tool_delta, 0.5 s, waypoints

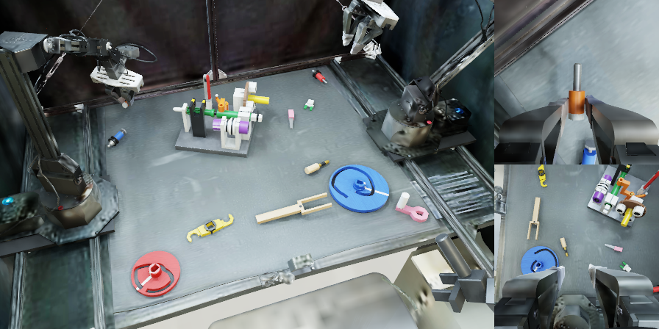R 235 514 831, -36 93 -12, -29 0 96, 28. L -372 800 981, 7 98 20, 95 0 -32, 15. Camera 864, 0 74 67, 100 0 0

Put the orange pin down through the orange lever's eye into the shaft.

R500500501500500501501 L507500494500503501485
